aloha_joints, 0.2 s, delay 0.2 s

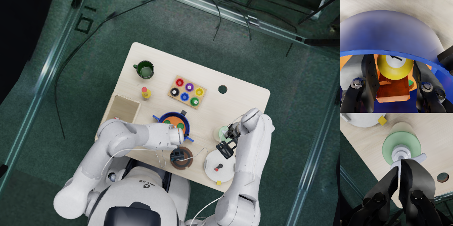R joints -127 83 91 -76 -89 -30 -79, 426 -259 289, -23 12 -97, 50 87 -1, 0. L joints 161 103 -129 -89 40 -35 -9, 333 -22 37, 0 -1 -100, -50 87 -1, 40. Camera 334 -13 1535, 8 3 -100, 34 -94 0
[2.803, 1.805, -2.251, -1.549, 0.692, -0.607, -0.162, 0.32, -2.210, 1.450, 1.584, -1.331, -1.547, -0.516, -1.378, 0.00]

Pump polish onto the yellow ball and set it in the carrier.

[2.810, 1.806, -2.246, -1.543, 0.697, -0.606, -0.160, 0.44, -2.210, 1.450, 1.584, -1.331, -1.547, -0.516, -1.379, 0.00]
